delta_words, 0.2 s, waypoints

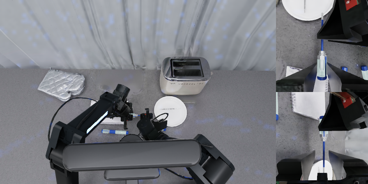R 13 828 288, -19 64 74, 4 -75 66, 31. L -44 821 297, 34 94 7, 3 6 -100, 18. Camera 929, -1 89 47, 100 2 0

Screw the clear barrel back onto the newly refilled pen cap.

R right 29 up 1 away 2 tipaway 1 open 1 L left 2 down 2 near 1 tipaway 0 close 18
